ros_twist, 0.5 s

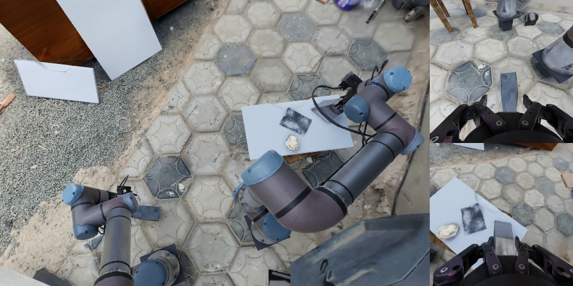R 349 -665 394, 26 0 -97, 38 -92 10, 57. L 297 288 147, -20 -40 -90, -90 44 0, 88. Camera 64 -19 1343, 30 -11 -95, -35 -94 0

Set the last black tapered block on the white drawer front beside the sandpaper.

right_twist: {linear: {x: -0.028, y: 0.000, z: 0.106}, angular: {x: 0.00, y: 0.00, z: 0.00}}
right_gripper: {position: 0.088}
left_twist: {linear: {x: -0.042, y: -0.038, z: -0.135}, angular: {x: -0.01, y: 0.03, z: 0.01}}
left_gripper: {position: 0.088}
